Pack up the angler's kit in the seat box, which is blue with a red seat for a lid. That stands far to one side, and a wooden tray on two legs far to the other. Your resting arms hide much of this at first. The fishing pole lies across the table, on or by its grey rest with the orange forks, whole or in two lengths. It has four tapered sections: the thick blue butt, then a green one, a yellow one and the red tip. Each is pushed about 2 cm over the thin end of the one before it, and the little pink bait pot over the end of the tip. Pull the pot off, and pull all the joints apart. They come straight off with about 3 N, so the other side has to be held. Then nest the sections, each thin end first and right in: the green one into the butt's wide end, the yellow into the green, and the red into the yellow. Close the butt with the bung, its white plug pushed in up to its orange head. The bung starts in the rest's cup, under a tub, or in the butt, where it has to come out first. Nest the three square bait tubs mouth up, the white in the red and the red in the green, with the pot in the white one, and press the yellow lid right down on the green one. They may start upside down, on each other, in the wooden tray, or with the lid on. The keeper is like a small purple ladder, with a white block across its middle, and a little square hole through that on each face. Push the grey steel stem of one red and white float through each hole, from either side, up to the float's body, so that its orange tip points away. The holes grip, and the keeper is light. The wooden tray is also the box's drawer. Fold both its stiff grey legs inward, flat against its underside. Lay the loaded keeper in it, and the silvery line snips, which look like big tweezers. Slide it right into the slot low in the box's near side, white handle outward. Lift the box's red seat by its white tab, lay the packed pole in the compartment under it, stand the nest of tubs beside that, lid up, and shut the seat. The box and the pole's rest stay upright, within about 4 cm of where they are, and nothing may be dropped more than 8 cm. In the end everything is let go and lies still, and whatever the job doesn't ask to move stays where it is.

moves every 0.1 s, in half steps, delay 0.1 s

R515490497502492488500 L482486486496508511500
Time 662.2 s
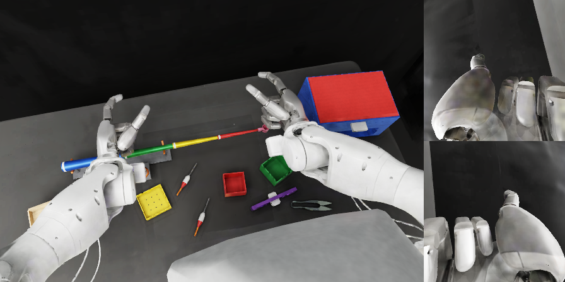C567 R527670360413493548465439428094e610625270 L453673348562509578427544553095e419616235

R531478496504486478500 L467470473494516521500
R556460497509478465500 L437448459489524535500
R569452491511468453500 L421436446485532546500
R583442494514466450500 L407424443486534550500
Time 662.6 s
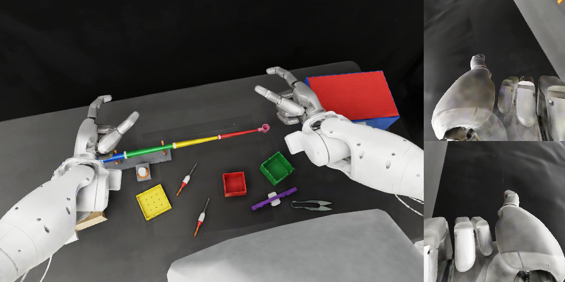C567 R537663358406515531465453419094e619614268 L443664339571532563429530564095e410602228

R585440494514466448500 L410424441484536552500
R585440494515466446500 L410422440484536552500
R583440492512464447500 L412422440484536552500
R581440491512464447500 L414426440484534550500
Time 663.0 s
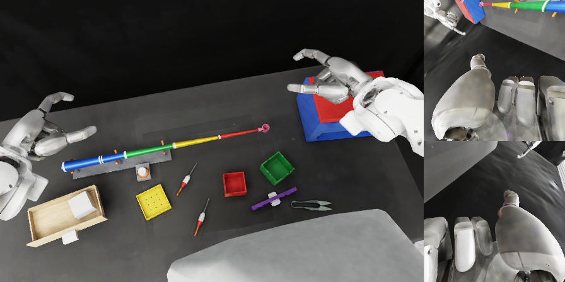C567 R553653356412546511474472408094e629601264 L426650327567563539440515579095e402586216

R583440492515464446500 L415426443486534548500
R579444493514466450500 L437444457489526537500
R573446492513468454500 L457460471493518525500
R552458494509476465500 L480482486496508511500
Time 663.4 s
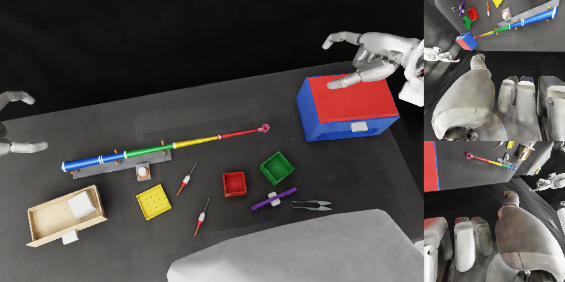C567 R570641354436577496492488401094e634592259 L412637317550585518456507589095e400579206

R537470497507484475500 L496494497
R519486498503492486500
R504496499
hold
